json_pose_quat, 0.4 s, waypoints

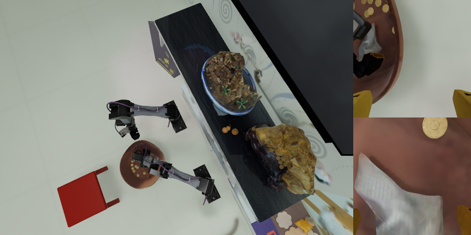R -357 88 -411, -20 12 -97, 50 86 0, 92. L -340 288 -253, -27 -37 -89, -17 93 -33, 75. Camera -92 4 1055, 9 20 -98, 91 -42 0
{"right": {"position": [-0.357, 0.088, -0.411], "rotation": [0.115, -0.260, -0.958, -0.032], "gripper": 0.092}, "left": {"position": [-0.340, 0.288, -0.253], "rotation": [0.152, 0.061, -0.970, 0.181], "gripper": 0.075}}

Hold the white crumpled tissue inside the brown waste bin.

{"right": {"position": [-0.348, 0.084, -0.420], "rotation": [0.103, -0.263, -0.959, -0.027], "gripper": 0.081}, "left": {"position": [-0.340, 0.287, -0.253], "rotation": [0.153, 0.061, -0.969, 0.182], "gripper": 0.074}}
